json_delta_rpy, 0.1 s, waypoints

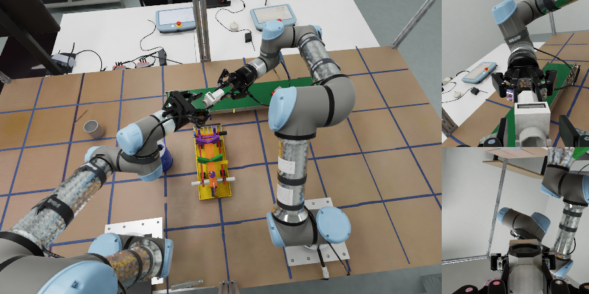R 499 -54 340, -61 78 10, -78 -58 -25, 33. L 446 2 375, 62 -70 -36, -78 -57 -25, 56. Camera -36 -11 1019, 42 -3 -91, -11 -99 -2

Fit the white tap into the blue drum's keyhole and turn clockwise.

{"right": {"position": {"x": 0.1, "y": -0.1, "z": -0.1}, "rotation": {"roll": 0.3, "pitch": 0.0, "yaw": 0.3}, "grip": 0.00}, "left": {"position": {"x": -3.5, "y": 4.4, "z": 2.0}, "rotation": {"roll": 0.8, "pitch": -0.1, "yaw": 0.3}, "grip": 0.64}}
